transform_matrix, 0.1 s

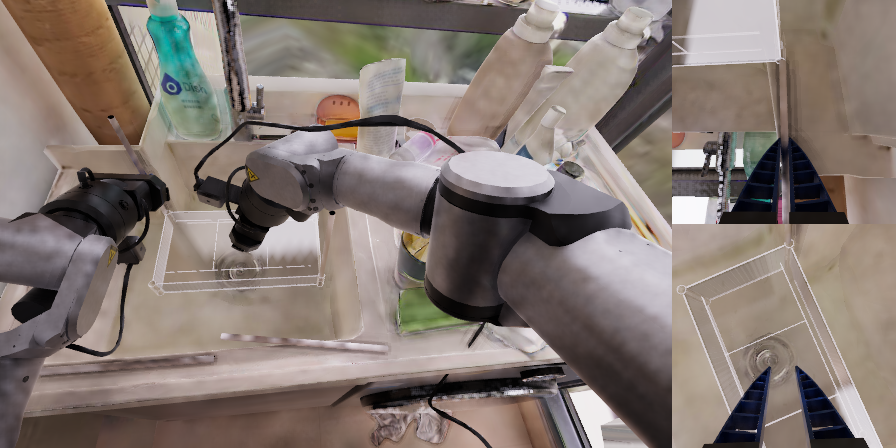R 459 96 -83, 14 37 -92, 93 -37 -1, 31. L 537 261 20, 86 0 -52, -1 100 -1, 9. Camera 115 7 507, 53 -15 -83, -10 -99 12
right matrix: 0.341 0.930 0.140 0.459 0.854 -0.369 0.368 0.096 0.393 -0.006 -0.919 -0.083; gripper: 0.031
left matrix: -0.518 -0.008 0.855 0.537 -0.009 1.000 0.004 0.261 -0.855 -0.006 -0.518 0.020; gripper: 0.009

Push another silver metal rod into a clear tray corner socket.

right matrix: 0.341 0.930 0.140 0.460 0.854 -0.369 0.368 0.096 0.393 -0.006 -0.919 -0.083; gripper: 0.030
left matrix: -0.517 -0.007 0.856 0.537 -0.008 1.000 0.003 0.262 -0.856 -0.005 -0.517 0.016; gripper: 0.000
